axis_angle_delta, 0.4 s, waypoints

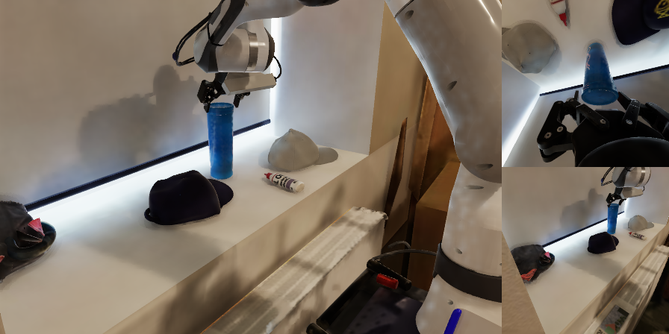R 752 -298 211, 47 -25 -85, 41 91 -4, 88. Camera -60 630 497, 57 -74 -35, -80 -60 0

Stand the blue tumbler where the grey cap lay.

position: 0.8 -0.1 -0.5; rotation: 0.95 -0.30 0.06 2.1
